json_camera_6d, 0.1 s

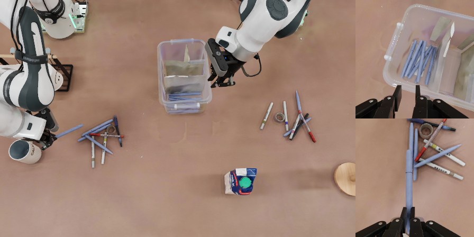R -457 70 975, 12 27 95, 53 79 -29, 8. L 129 -134 979, -37 43 82, -33 -89 31, 25. Camera 1059, -2 -35 -94
{"right": {"position": [-0.457, 0.070, 0.975], "rotation": [0.838, -0.544, 0.055, 0.534, 0.793, -0.292], "gripper": 0.008}, "left": {"position": [0.129, -0.134, 0.979], "rotation": [-0.867, 0.158, -0.472, -0.333, -0.889, 0.314], "gripper": 0.025}}

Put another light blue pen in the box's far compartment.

{"right": {"position": [-0.392, 0.004, 0.926], "rotation": [0.889, -0.458, -0.003, 0.434, 0.844, -0.317], "gripper": 0.000}, "left": {"position": [0.229, -0.152, 0.975], "rotation": [-0.759, 0.441, -0.478, -0.608, -0.742, 0.282], "gripper": 0.026}}
